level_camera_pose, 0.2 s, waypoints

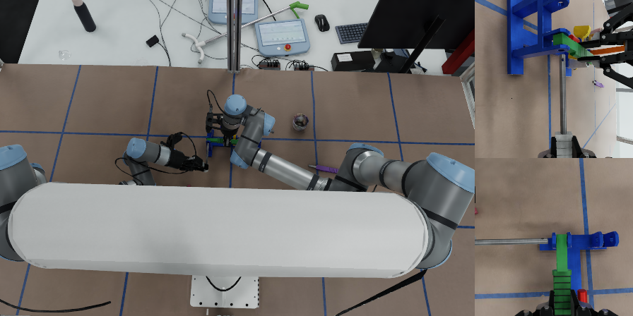R -29 1401 689, -12 99 2, 6 -1 100, 23. L -121 1397 558, 82 58 -3, 58 -82 -2, 22. Camera 1505, 1 92 40, 100 -1 0
R493850422488599502506499600023 L470849389582558497558418498022

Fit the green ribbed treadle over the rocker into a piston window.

R493850422488599502506499600000 L470850390581558497558418498000
